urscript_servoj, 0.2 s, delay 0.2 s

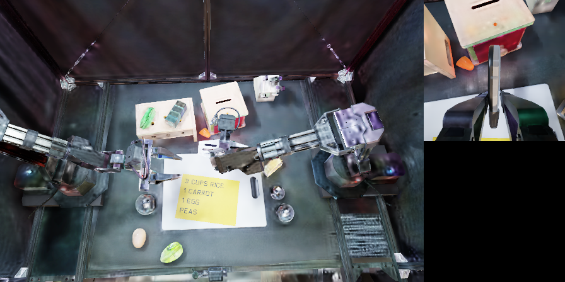R joints 6 21 0 -34 80 114, 75 -42 128, 57 -9 -82, -15 -99 0, 13. L joints -5 -19 68 -5 -40 4, -21 102 197, -5 -98 -18, 100 -5 0, 46. Camera -274 16 972, 40 -2 -92, -3 -100 1
servoj([0.0984, 0.3638, -0.0077, -0.5981, 1.4049, 1.9930]) # right
rq_move(201) # right
servoj([-0.0898, -0.3313, 1.1947, -0.0792, -0.6912, 0.0620]) # left
rq_move(70) # left

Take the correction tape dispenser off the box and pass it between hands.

servoj([0.1687, 0.2479, 0.1134, -0.6569, 1.2567, 1.7848]) # right
rq_move(255) # right
